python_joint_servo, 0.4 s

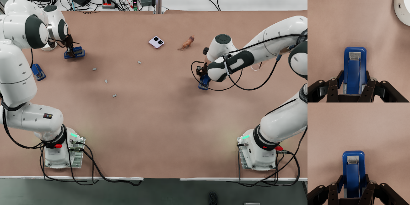R joints 20 6 14 -149 -5 157 54, 366 -278 65, 3 0 -100, -27 -96 -1, 55. L joints -9 27 12 -120 -7 146 -96, 573 571 41, -2 1 -100, 97 24 -2, 54. Camera -286 19 1137, 42 1 -91, 1 -100 -1
right.servo_j([0.341, 0.111, 0.241, -2.597, -0.082, 2.739, 0.939])
right.gripper.move(0.055)
left.servo_j([-0.153, 0.475, 0.202, -2.094, -0.124, 2.545, -1.678])
left.gripper.move(0.054)

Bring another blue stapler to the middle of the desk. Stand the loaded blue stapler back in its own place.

right.servo_j([0.421, 0.248, 0.258, -2.403, -0.122, 2.652, 1.061])
right.gripper.move(0.014)
left.servo_j([-0.117, 0.539, 0.183, -2.037, -0.161, 2.567, -1.649])
left.gripper.move(0.014)
